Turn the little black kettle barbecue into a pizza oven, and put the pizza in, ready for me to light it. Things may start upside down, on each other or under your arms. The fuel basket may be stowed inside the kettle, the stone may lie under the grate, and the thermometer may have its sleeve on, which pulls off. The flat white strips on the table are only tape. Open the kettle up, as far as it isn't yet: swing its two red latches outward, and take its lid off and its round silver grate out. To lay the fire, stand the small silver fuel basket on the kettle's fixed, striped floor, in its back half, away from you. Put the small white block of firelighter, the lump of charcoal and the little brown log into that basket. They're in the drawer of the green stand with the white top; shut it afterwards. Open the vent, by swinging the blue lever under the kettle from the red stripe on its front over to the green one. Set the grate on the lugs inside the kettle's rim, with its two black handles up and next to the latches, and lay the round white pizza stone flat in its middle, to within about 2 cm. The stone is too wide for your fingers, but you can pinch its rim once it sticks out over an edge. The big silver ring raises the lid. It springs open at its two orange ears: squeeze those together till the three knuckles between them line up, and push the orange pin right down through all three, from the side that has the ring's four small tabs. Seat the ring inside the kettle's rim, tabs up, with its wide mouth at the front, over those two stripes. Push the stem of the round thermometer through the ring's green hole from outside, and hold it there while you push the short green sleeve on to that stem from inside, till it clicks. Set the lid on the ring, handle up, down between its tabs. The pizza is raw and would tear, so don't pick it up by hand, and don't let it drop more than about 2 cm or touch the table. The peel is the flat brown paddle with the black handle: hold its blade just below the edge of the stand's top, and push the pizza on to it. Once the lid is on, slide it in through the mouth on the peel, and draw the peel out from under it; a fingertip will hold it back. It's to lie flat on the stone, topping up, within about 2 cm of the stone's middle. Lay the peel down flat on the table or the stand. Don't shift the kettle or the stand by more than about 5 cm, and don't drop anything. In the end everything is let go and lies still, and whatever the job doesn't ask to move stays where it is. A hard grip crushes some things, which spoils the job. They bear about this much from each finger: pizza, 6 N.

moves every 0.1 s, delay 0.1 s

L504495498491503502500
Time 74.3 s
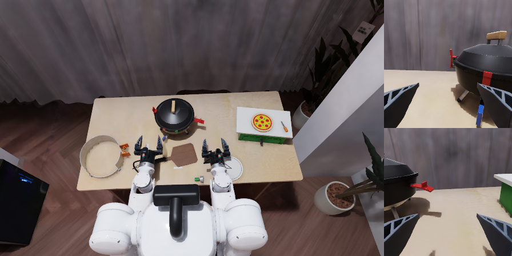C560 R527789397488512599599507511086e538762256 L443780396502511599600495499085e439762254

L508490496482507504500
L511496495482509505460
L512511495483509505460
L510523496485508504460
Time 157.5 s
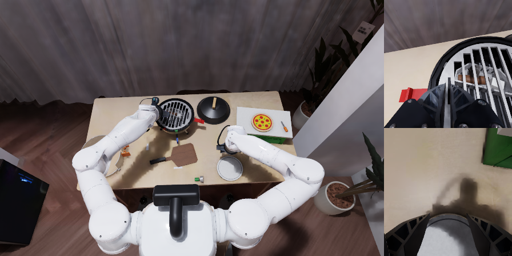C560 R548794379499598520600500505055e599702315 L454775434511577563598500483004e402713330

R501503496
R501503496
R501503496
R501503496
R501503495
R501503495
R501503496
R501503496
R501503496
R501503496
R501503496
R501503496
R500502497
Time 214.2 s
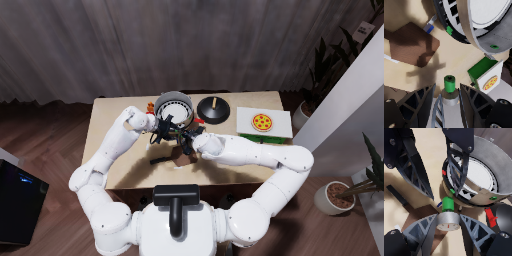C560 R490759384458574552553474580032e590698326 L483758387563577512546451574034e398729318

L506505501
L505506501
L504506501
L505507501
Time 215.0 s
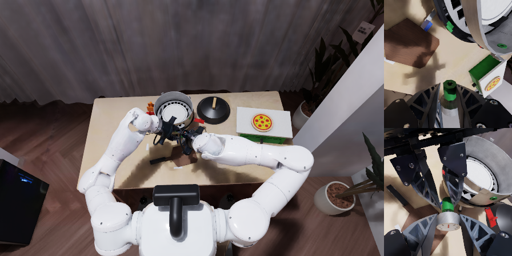C560 R490759383458574552553474580032e590698326 L486761387563576512546451574018e403734318

L499501500500499500483
L499501500500499500483
L500501500500500500483
L500500501
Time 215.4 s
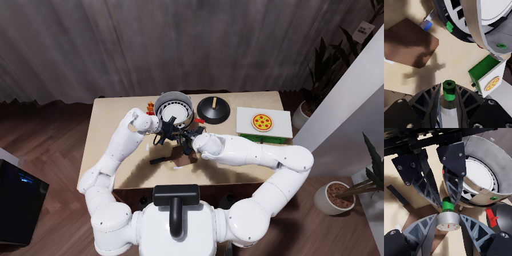C560 R490759383458574552553474580032e590698326 L486761387563576512545451574018e403734317

L499500501
hold
hold
L495501503
L492502506
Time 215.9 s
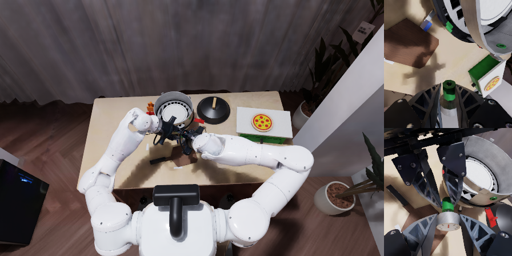C560 R490759384458574552553474580032e590698326 L486761387564576511546451574018e403734318

L486503510
L484503512
L488502508
L491500507
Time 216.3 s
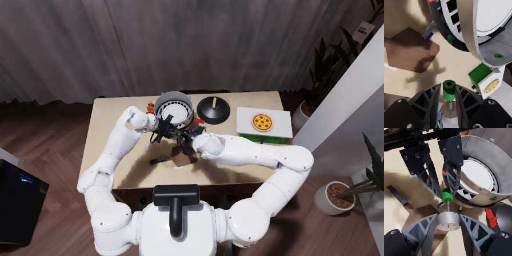C560 R490759383458574552553474580032e590698326 L481762391563577512546451574018e402733318

L492500506
L492500507e503502500
L493500506e503503500
L495500505
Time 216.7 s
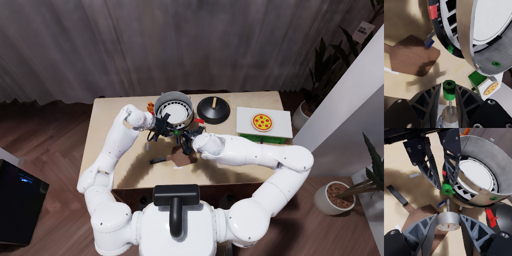C560 R490759383458574552553474580032e590698326 L478762393563577512546451574018e402733318

L494501504
L494501505
L496500504
L498499502
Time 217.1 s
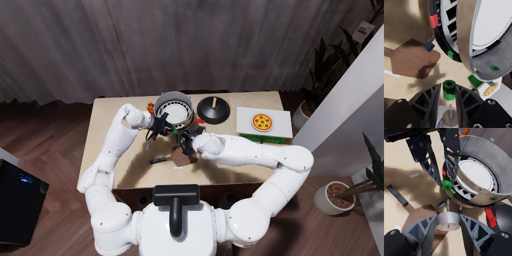C560 R490759383458574552553474580032e591698325 L476763394563577512546451574018e402733318

hold
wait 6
R517505524503498505490 L495481489502498504490
R534511547506497509490 L490462477505497507490
R546517553505499508490 L498464509507498508490
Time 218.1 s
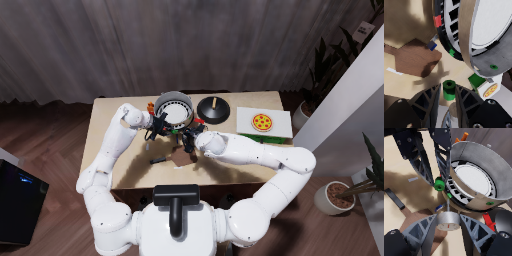C560 R497760396449567555552473581032e593699322 L474754391558580516546451574018e403730321

R538516544504499508490 L508477545506498508490
R526511531503499505490 L517491561504498506490
R517509519502500503490 L517500562504498505490
R506505507 L515509553502498504490
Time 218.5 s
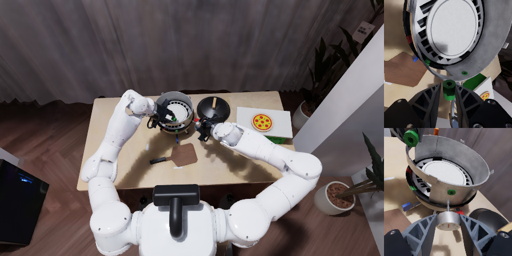C560 R506763407444560557553474580032e596699319 L478750411551583523548451572018e410723330

R502504501 L514511544501499503490
R499502498 L509509529501499502490
R499502498 L506506518
R499502498 L502503509
